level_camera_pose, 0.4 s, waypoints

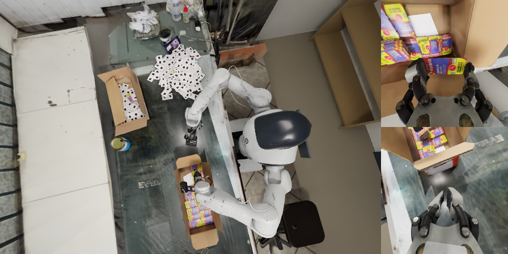R -4 1209 80, -10 64 -76, -99 2 15, 6. L 44 1206 -138, -13 96 25, -17 -26 95, 89. Camera 1388, 0 99 17, 100 0 0
R499802270490564424401502515006 L511802215487596525483474595089

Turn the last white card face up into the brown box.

R500810260490572431401502515000 L512824210489599498479499598070
